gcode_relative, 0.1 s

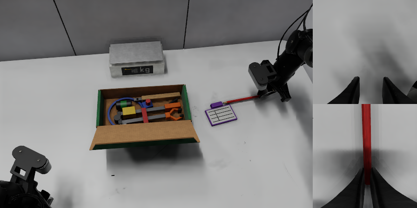R 441 -392 18, 0 17 -99, 99 12 2, 7. L 171 235 72, 19 -12 -97, -51 -86 1, 24. Camera 12 -8 677, 54 -6 -84, -10 -99 0

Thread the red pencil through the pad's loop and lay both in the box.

T1 G91 G1 X-0.7 Y1.8 Z0.0 A0.0 B0.0 C0.0 S0.0
T2 G91 G1 X0.0 Y0.0 Z0.0 A0.0 B0.0 C0.0 S24.7
